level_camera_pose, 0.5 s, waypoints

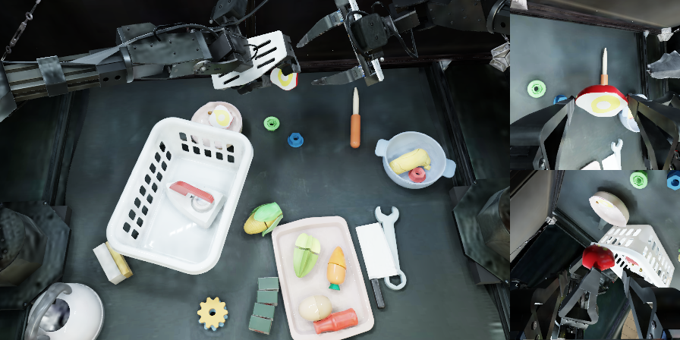R 85 578 496, -86 51 -7, 38 55 -74, 61. L 36 603 490, 58 70 42, 79 -62 -5, 55. Camera 791, -2 90 44, 100 2 0
R521645374414551493538555426061 L509651373558570542579438495055

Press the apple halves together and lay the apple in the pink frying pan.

R517648374414551492538554425061 L509650373558570542578438494050
